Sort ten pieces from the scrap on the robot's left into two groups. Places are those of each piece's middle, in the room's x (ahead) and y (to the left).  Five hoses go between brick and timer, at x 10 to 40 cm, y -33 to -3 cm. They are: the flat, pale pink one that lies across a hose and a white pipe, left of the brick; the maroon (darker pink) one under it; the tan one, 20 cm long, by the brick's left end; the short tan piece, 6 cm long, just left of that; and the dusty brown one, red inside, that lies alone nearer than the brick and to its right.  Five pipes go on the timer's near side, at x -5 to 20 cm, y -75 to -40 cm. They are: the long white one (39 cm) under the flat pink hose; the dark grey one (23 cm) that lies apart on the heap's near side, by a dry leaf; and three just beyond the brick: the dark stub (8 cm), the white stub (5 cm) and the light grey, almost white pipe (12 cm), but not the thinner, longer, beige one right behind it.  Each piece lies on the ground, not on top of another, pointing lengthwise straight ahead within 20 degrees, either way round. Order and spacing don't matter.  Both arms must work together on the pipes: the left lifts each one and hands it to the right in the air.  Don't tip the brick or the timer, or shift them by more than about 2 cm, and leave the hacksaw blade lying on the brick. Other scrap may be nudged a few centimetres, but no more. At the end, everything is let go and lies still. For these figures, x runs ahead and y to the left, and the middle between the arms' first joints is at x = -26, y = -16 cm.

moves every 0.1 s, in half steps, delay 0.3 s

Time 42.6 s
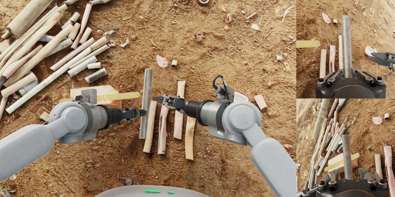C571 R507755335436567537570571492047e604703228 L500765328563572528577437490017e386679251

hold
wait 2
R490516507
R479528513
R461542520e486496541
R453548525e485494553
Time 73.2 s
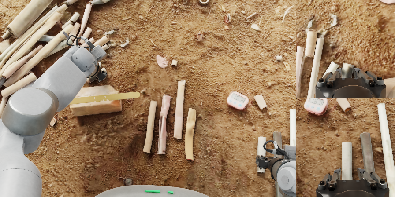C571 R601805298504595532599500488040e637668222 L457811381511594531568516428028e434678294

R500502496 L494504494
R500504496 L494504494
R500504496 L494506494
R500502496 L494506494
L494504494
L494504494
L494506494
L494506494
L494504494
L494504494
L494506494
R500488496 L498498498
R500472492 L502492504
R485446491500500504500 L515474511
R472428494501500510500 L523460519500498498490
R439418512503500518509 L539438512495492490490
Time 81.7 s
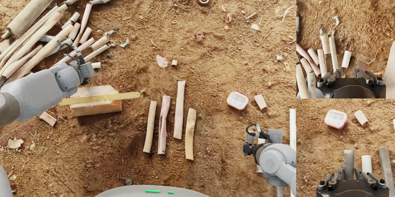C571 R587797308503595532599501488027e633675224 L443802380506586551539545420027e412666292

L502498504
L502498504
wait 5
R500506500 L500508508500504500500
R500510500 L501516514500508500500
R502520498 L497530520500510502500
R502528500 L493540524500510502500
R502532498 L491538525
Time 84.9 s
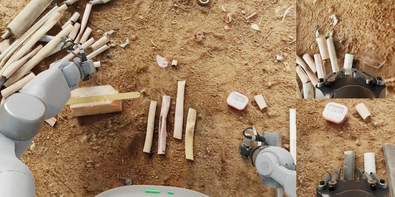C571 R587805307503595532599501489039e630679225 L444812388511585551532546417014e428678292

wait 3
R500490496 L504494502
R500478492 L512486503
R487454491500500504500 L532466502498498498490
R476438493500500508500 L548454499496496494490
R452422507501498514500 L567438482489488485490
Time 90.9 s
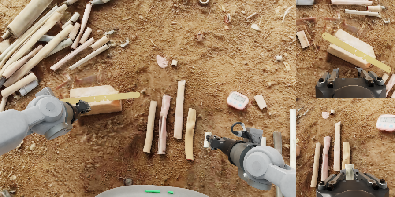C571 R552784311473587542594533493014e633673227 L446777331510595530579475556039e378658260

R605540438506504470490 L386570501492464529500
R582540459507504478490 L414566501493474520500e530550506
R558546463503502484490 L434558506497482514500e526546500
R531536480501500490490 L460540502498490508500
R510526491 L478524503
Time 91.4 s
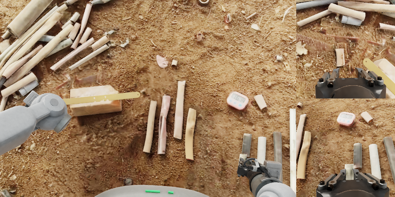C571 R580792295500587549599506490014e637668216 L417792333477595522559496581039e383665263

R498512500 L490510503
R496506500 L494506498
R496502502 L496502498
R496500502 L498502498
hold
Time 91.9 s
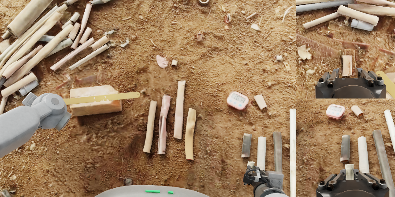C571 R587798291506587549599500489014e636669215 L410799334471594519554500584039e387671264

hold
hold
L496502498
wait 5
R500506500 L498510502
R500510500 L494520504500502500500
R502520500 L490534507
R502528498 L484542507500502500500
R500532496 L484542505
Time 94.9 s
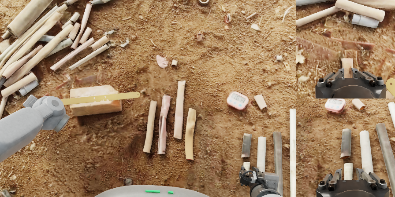C571 R586805290505587549599500489034e634673215 L407811336471594519556500583016e392677265

R491408444 L592468457502514500490
R492430460 L614476465502528498490
R494452472 L627484473502542498490e516522499
R497476488 L643496486502556500490e530532506
R500490494e501496488 L656506487500562498490
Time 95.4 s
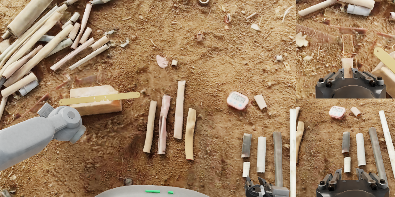C571 R585786279505587549599500489034e640660210 L423804327471593522561500579016e391676264

Re499502490 L654508491500566500490
R500498504 L648506495502566502490
R498498506 L648506495502566500490e551532519
L644508494502564500490e551532515
L612518496502550502490
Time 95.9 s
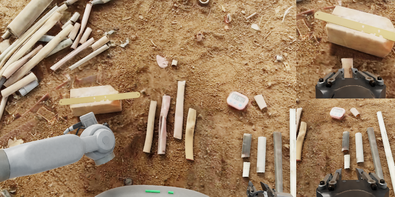C571 R585782276505587549599500489034e642656208 L458804324486593535592500538016e399682268

L590524497502540502490
L548528503502524502490
L520530505502512502490
L502524504
L498516500
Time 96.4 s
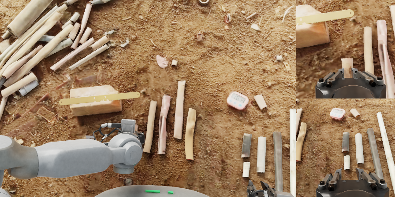C571 R585782276505587549599500489034e642656208 L489808321503592539600499492016e411688273

L500508500500500500525
L500504502500500500525
L502502502500500500522
L500500500500500500507
hold
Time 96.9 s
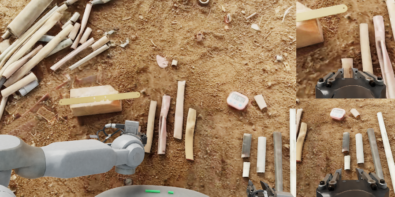C571 R585782276505587549599500489034e642656208 L490812322504592540599500489026e414689274

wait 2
L500482492
L499466486
L499424478
L500392472
L509378475
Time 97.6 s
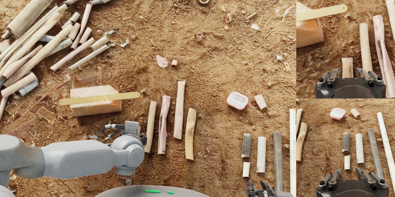C571 R585782276505587549599500489034e642656208 L490810321504592540599501489040e412689273

L515382477e455474485
L509414489e469486484
L508446496
L502476498
L502490502
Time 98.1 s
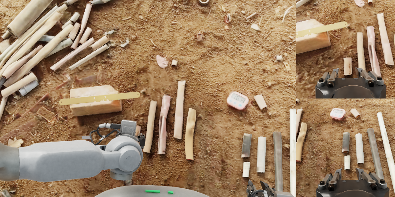C571 R585782276505587549599500489034e642656208 L489786315504592540599501489040e402682272

hold
hold
hold
hold
hold
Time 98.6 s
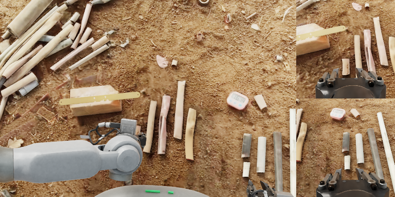C571 R585782276505587549599500489034e642656208 L490781315504592540599500489040e400681272

hold
hold
hold
hold
hold
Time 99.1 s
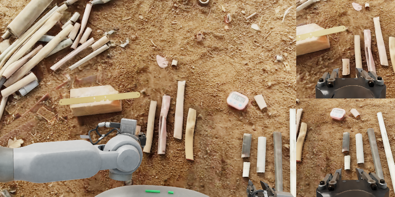C571 R585782276505587549599500489034e642656208 L490781315504592540599500489040e400681272

hold
hold
hold
hold
hold
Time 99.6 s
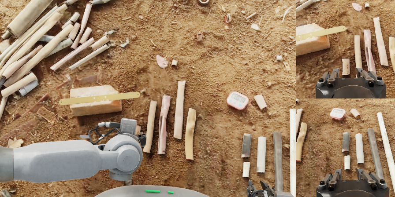C571 R585782276505587549599500489034e642656208 L490781315504592540599500489040e400681272

done
